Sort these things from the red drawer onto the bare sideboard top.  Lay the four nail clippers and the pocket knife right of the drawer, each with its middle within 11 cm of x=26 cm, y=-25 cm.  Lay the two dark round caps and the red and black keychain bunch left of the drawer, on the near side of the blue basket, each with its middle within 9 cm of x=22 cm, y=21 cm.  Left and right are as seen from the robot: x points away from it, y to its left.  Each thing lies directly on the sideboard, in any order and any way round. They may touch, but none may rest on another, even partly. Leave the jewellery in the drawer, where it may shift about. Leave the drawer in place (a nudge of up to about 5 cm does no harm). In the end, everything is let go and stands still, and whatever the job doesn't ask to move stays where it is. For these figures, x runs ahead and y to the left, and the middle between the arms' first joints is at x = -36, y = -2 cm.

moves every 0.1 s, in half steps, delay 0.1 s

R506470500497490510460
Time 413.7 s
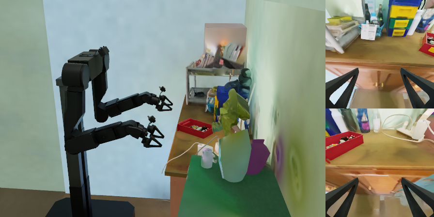C520 R497688637591540489487501401099e381695639 L513682753593535492492498400099e398695774

R510440501492480520460
R526394491486476511460
R529384494487474509464
R525412506490474514480
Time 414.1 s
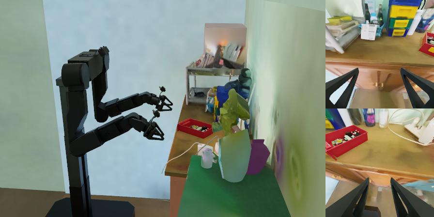C520 R499680637583556499501497400042e391692630 L513682753593535492492498400099e398695774

R532424512490474514494
R544446528489474516500
R558464536489476517500
R540492527495486515500e565460459
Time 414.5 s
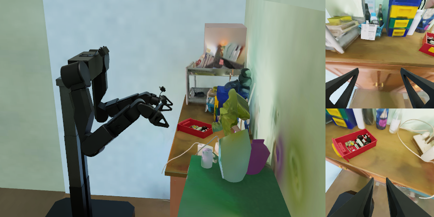C520 R505667641575566510521491403028e409686620 L513682753593535492492498400099e398695774

R542504527496488513500e556458460
R543516532488482519500
R552508536493484517500
R553502545495482515500e573452486
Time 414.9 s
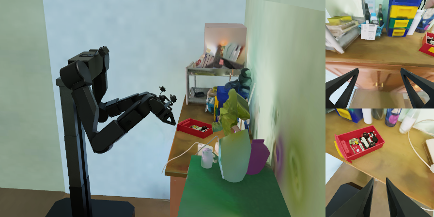C520 R513667647566574513532488406028e422678614 L513682753593535492492498400099e398695774

R552514551496480520500e574442483
R548510533490484518500
R551508526490488518500
R552512541494484521500
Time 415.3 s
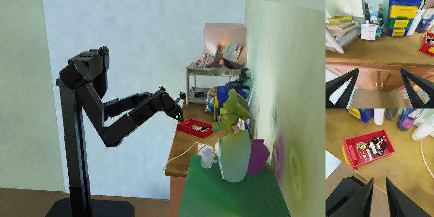C520 R523667656556581518545489411028e437668613 L513682753593535492492498400099e398695774

R548510548497484518500e570432498
R551510545495484517500e568422495
R553514526484482518500
R550512521492490519500
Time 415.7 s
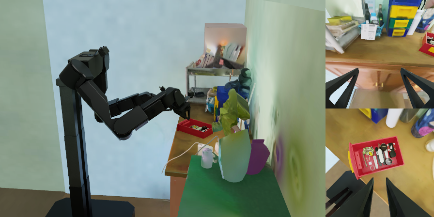C520 R532668666544588521558491419028e450656615 L513682753593535492492498400099e398695774

R544512540496488520500e561430527
R537516543494484519500e558424524
R540510518488490513500
R529508515497494511500
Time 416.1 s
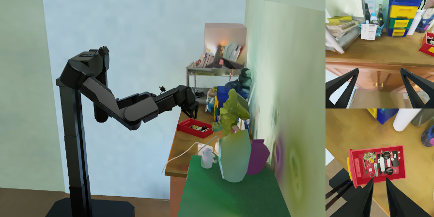C520 R540669672531593521567494426028e461643619 L513682753593535492492498400099e398695774

R516522515498492512500
R512524510497494511500e522458511
R510522503497496510500e522454504
R511514493492496506500
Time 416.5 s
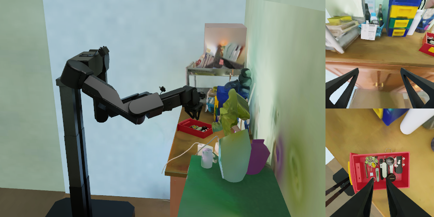C520 R543673676523595522572499430028e466637623 L513682753593535492492498400099e398695774

R508516494496498507500
R507518498498496508500
R505514510498494506500e516468515
R507508511499496504500e515464513
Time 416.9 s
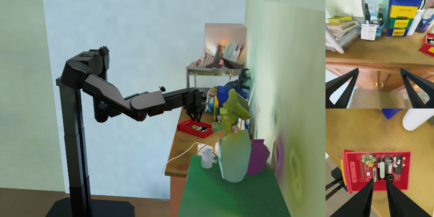C520 R544676675519596521574500433028e468633625 L513682753593535492492498400099e398695774

R506502495493498502500
R503500497
hold
R501500504
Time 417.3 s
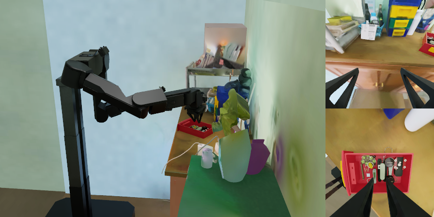C520 R545677675517597519575500434028e469629626 L513682753593535492492498400099e398695774

R501498504
R501498502
R501496502
hold
hold
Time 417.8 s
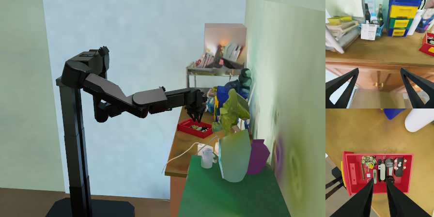C520 R545677676517597519575500434028e470629626 L513682753593535492492498400099e398695774

hold
R508512500500504500500
R516524501500508500500
R511534499
R504536495
R500534492
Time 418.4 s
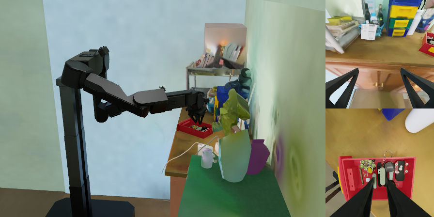C520 R547679677517596520573501432028e470629629 L513682753593535492492498400099e398695774

R498534493e501500502
R495532496e501498502
R495524496
R497518495
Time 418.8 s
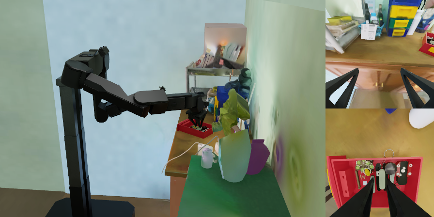C520 R547685676518597519573500432028e471628630 L513682753593535492492498400099e398695774

R499520496
R497524497
R497522497
R496514501
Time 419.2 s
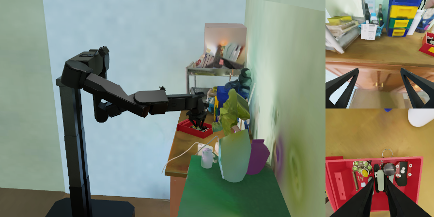C520 R548686676518596519572500431028e471628630 L513682753593535492492498400099e398695774

R496514501
R496512499
R494512498
R494512498
R494510500
R496510499
R496508499
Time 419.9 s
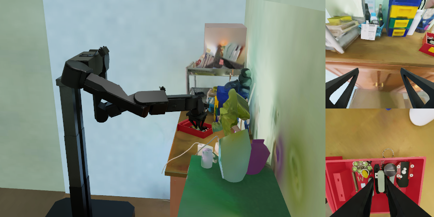C520 R548687676518596519572500431028e471629630 L513682753593535492492498400099e398695774

hold
hold
hold
hold
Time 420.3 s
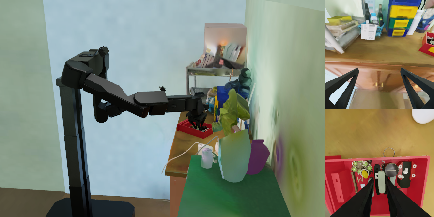C520 R547688676518597519572500431028e471629630 L513682753593535492492498400099e398695774

hold
R502498499500500500479
R505498497500500500479
R506498495500500500490
R506498493500502500494
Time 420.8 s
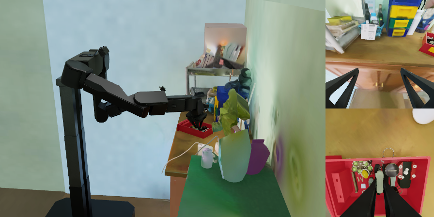C520 R547688676518597519573500432014e471629630 L513682753593535492492498400099e398695774

R506494493500502500494
R506490493500502500494
R506468493
R506446493
R506426500
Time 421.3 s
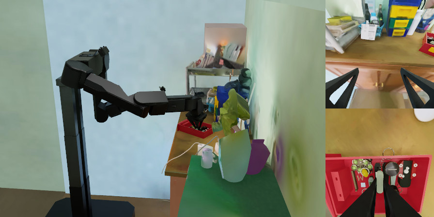C520 R546688675516597518573501432014e471629630 L513682753593535492492498400099e398695774

R514406502504500495490
R515426500504500493490
R512458502504500493490
R504482499e502482494
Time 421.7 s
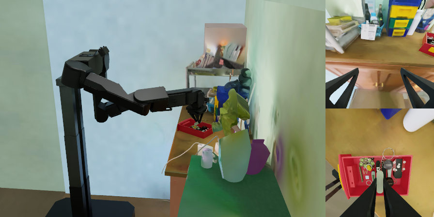C520 R547677676517597518573500432014e471626628 L513682753593535492492498400099e398695774

R505486497e502484494
R507482492
R509476497
R507480496
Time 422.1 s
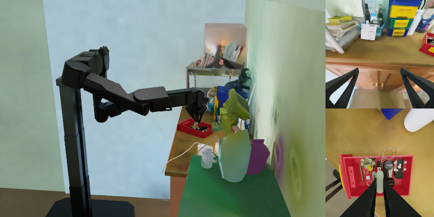C520 R547677676517597519573501432014e471625628 L513682753593535492492498400099e398695774

R503490497
R501496498
hold
hold
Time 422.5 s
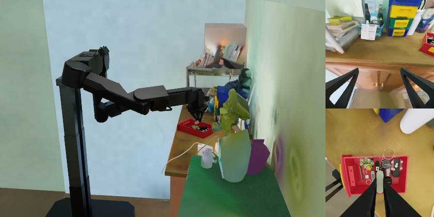C520 R548675675518597519573500432014e471624627 L513682753593535492492498400099e398695774

hold
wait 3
R497502470499508502490
R495502440499514504490
R493504421499516504490
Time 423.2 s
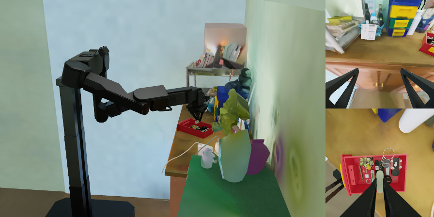C520 R547675673518597518571500430014e470624625 L513682753593535492492498400099e398695774

R493508421499518502490
R489508432501516502490
R485512437501514504490e481494459
R485520433500516506490e480492461
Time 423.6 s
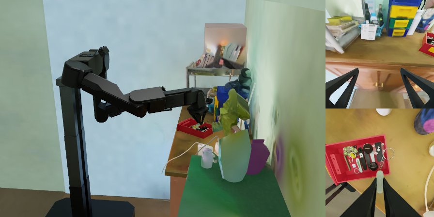C520 R547673657519597516562500421014e466623616 L513682753593535492492498400099e398695774

R486518421493516504490
R492506429499518502490
R491504433499516502490
R492508431499516504490
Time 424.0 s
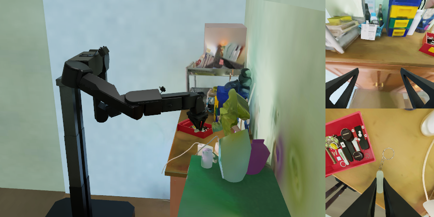C520 R545675642519598511552500415014e463621609 L513682753593535492492498400099e398695774

R490510430499516504490e483486472
R491512426501520504490e483486472
R493512412494520505490
R494508421497520503490
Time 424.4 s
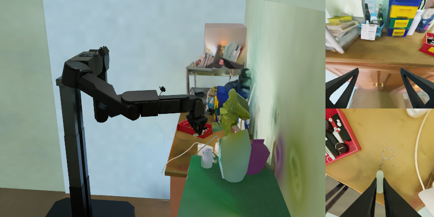C520 R543675631518598510544501410014e460620604 L513682753593535492492498400099e398695774

R496528436499520502490
R498542451499516502490
R494548465499512504490
R492552479498510506490
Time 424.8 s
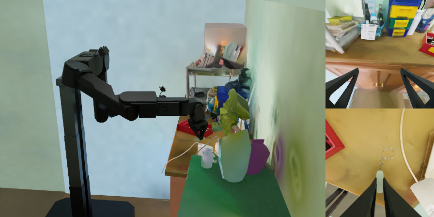C520 R543676620519598507534500406014e458619601 L513682753593535492492498400099e398695774

R489558488500508506490e505510510
R490556491498506506490e507508511
R491546489496504505490
R498534493499506504490
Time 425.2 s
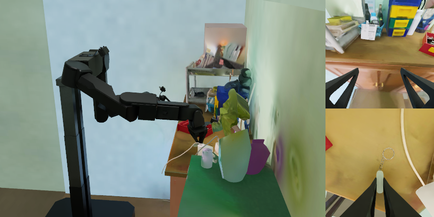C520 R542683618518598506531501405014e458620601 L513682753593535492492498400099e398695774

R495536496499506504490
R493540502
R491542502
R494542500
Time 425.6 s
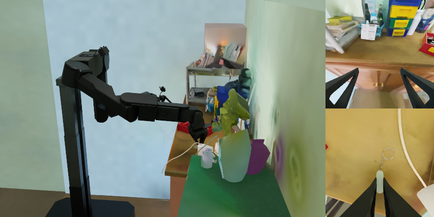C520 R543685617519598506528501404014e458620602 L513682753593535492492498400099e398695774

R494534498498502506490
R492530498498502506490
R492526498
R492526498
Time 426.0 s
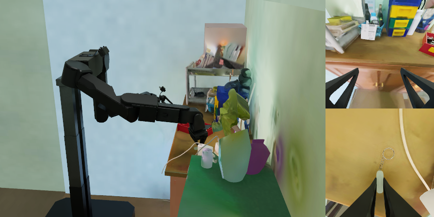C520 R543687617519598507527501404014e459621603 L513682753593535492492498400099e398695774

R492526500
R492526500
R494520500
R498510499
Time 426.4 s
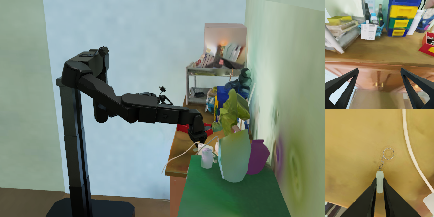C520 R543689617517598506527501404014e459622603 L513682753593535492492498400099e398695774

hold
hold
hold
hold
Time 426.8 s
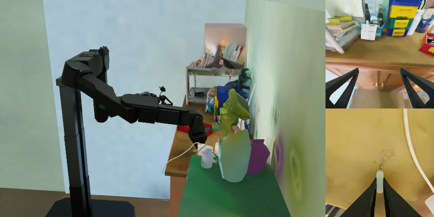C520 R542690617517598506527501404014e459623604 L513682753593535492492498400099e398695774

R499500502498500499529
R500500500500500500529
R499500504500500500522
R499500502500500500505
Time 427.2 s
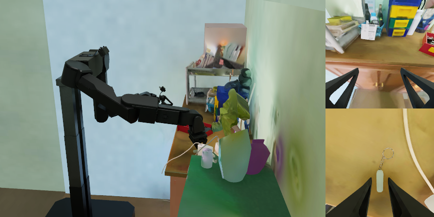C520 R542690616517598505526500404039e459623604 L513682753593535492492498400099e398695774

R499500504
hold
hold
R499454504501496498500
R501410504504492495500
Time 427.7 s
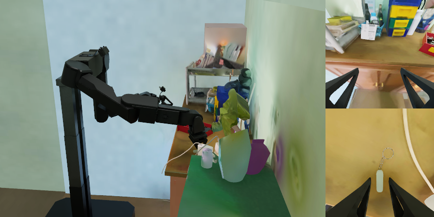C520 R542690617516599505527500404041e459622603 L513682753593535492492498400099e398695774

R514400531506486487500
R529404550506484481500
R527444577507480485500
R524474589508478488500
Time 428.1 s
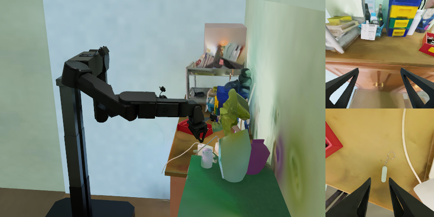C520 R543678622520598508535500406041e458619601 L513682753593535492492498400099e398695774

R525480589508480488500
R516482557505488491500
R515484555505488491500
R518484564505486489500
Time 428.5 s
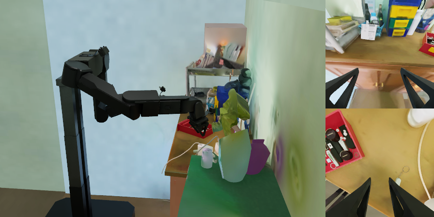C520 R546677636525596515545502411041e461619605 L513682753593535492492498400099e398695774

R523484578505482489500
R516484563503486490500
R517486553502490492500
R518488551503486490500
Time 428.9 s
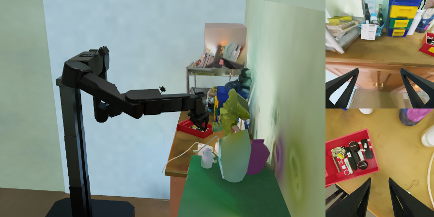C520 R549676650528594521554502416041e464620610 L513682753593535492492498400099e398695774

R522488565503484489500
R518490551502490492500
R516492544502492492500
R521494540500492492500
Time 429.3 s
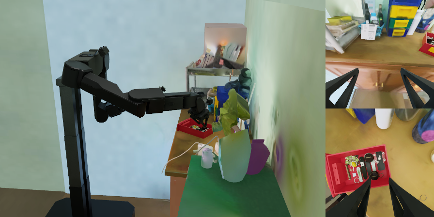C520 R551675663531591527563502422041e467621616 L513682753593535492492498400099e398695774

R521494540500492492500
R519492548502490492500
R512488522499494496500
R515496505499498496500
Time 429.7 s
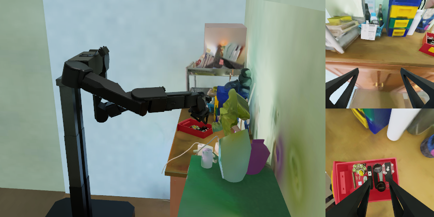C520 R553676672533589532569501427041e469621621 L513682753593535492492498400099e398695774

R517498505500496494500
R515502505500498494500
R513500512499496496500
R510500509499496496500
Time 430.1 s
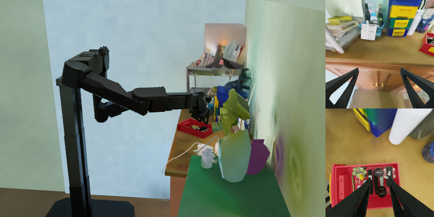C520 R554678675534588534571500430041e470621623 L513682753593535492492498400099e398695774

R511500503499498496500
R510500503
R511500503499498498500
R509498505
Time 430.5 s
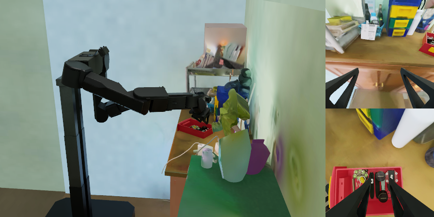C520 R555679677535587536573499432041e471621626 L513682753593535492492498400099e398695774

R509496497
R509494492
R509494490
R507492492
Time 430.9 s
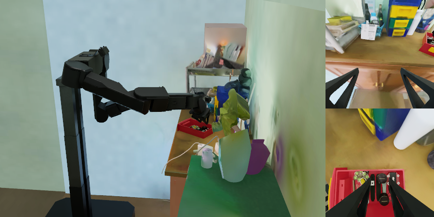C520 R555679679534587536574499433041e471622627 L513682753593535492492498400099e398695774

R507492492e499502498
R504496495
R504492501
hold
